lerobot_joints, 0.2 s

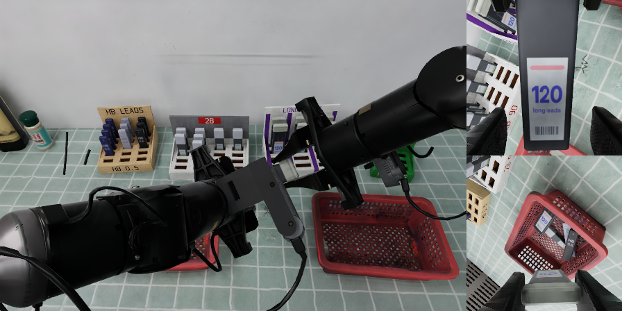R joints 24 86 -66 37 48 61, 305 -47 216, 24 61 -76, -75 -38 -54, 31. L joints -51 86 -51 48 22 -18, 295 22 178, 65 -33 -68, -75 -38 -54, 49. Camera 18 26 553, 68 1 -73, 0 -100 -2
{"right_j1.pos": 23.9, "right_j2.pos": 86.5, "right_j3.pos": -66.4, "right_j4.pos": 36.9, "right_j5.pos": 48.0, "right_j6.pos": 61.0, "right_grip.pos": 31, "left_j1.pos": -51.1, "left_j2.pos": 86.4, "left_j3.pos": -50.9, "left_j4.pos": 48.4, "left_j5.pos": 21.7, "left_j6.pos": -18.4, "left_grip.pos": 49}

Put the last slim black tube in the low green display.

{"right_j1.pos": 23.9, "right_j2.pos": 86.5, "right_j3.pos": -66.4, "right_j4.pos": 36.9, "right_j5.pos": 48.0, "right_j6.pos": 61.0, "right_grip.pos": 12, "left_j1.pos": -50.6, "left_j2.pos": 83.1, "left_j3.pos": -51.9, "left_j4.pos": 40.1, "left_j5.pos": 29.2, "left_j6.pos": -10.2, "left_grip.pos": 50}
